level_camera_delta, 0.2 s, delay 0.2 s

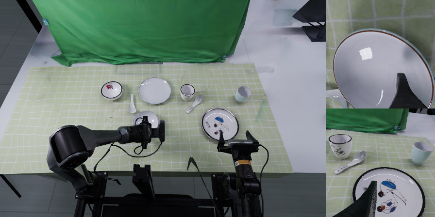R 313 723 283, 7 28 96, 99 -11 -4, 99. L -59 845 335, 2 92 39, -2 39 -92, 36. Camera 880, 2 87 48, 100 -3 0

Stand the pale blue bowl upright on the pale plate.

R500500500 L497503500500499501501
